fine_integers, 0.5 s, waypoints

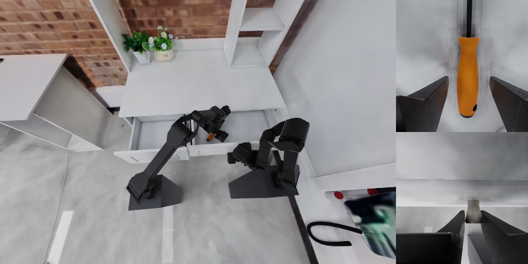R 175 -197 -118, 53 -1 -85, 0 -100 1, 15. L 321 -48 -131, 0 -1 -100, -70 -71 1, 46. Camera -50 78 666, 45 -4 -89, -8 -100 0
17547,-19693,-11784,30047,80,8684,1463,32070,-4797,-13150,29000,-11912,-26,4622

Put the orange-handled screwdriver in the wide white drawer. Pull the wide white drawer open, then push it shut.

17423,-19880,-11860,30037,138,8556,745,32012,-4733,-11004,29063,-11919,-85,4609
